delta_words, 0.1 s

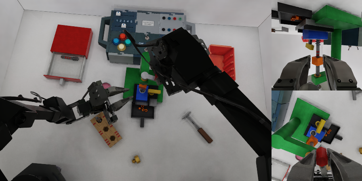R 76 540 207, -2 100 2, 37 3 -93, 18. L -18 669 190, 87 28 40, -42 1 91, 26. Camera 774, 1 96 29, 100 -1 0

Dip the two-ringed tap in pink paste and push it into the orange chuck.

R right 13 down 3 away 24 tipnear 1 cw 2 tipright 1 close 18 L right 0 open 1
